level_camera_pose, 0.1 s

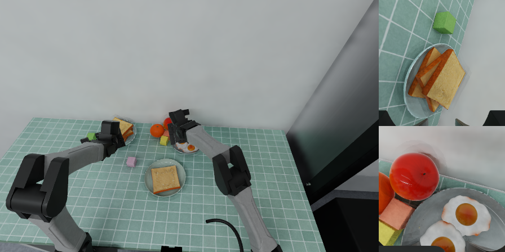R -15 806 591, -10 78 62, 98 -4 22, 69. L -301 728 565, -33 64 70, -27 -77 58, 40. Camera 828, 2 76 65, 100 -3 0
R496701398490578562598496522069 L425682391467564570473423558040

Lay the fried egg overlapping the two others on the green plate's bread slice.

R497691396489574566598495521067 L425682391467564570473423558041
